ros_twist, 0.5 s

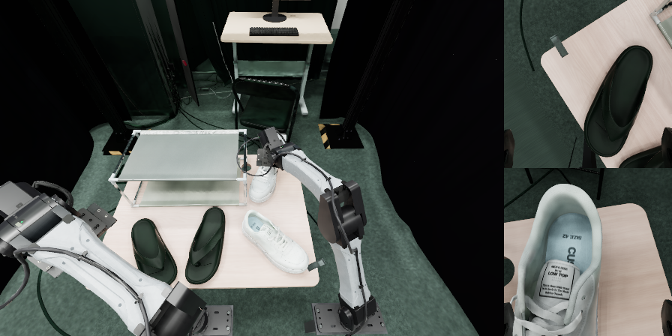R 536 -42 138, 63 -11 -77, -16 -99 1, 98. L 144 464 305, 23 38 -90, 85 -53 0, 98. Camera -52 65 816, 63 -1 -78, -2 -100 0

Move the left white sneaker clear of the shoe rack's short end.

right_twist: {linear: {x: 0.001, y: 0.001, z: 0.001}, angular: {x: 0.00, y: 0.00, z: -0.01}}
right_gripper: {position: 0.098}
left_twist: {linear: {x: 0.000, y: 0.000, z: 0.001}, angular: {x: 0.00, y: -0.01, z: -0.01}}
left_gripper: {position: 0.098}
